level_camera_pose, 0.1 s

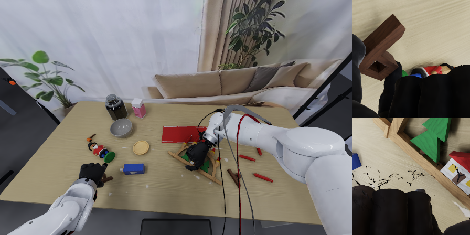R 68 659 319, -13 98 13, 72 0 70, 69, tips -15 -101 213, 2 -189 207, -4 -128 129, 4 -129 100, 23 -132 101. L -360 646 213, 0 100 2, -40 -2 92, 36, tips -19 135 198, -6 176 189, -21 138 96, -6 135 87, 10 128 81. Camera 708, -1 74 68, 100 1 0
R517665330487598513572500570069t500500500i500500500m500500500r500500500l500500500 L410661303500600502460498592036t500500500i500500500m500500500r500500500l500500500

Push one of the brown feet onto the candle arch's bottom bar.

R516662330484598510580507560072 L410661303500600502460498592000
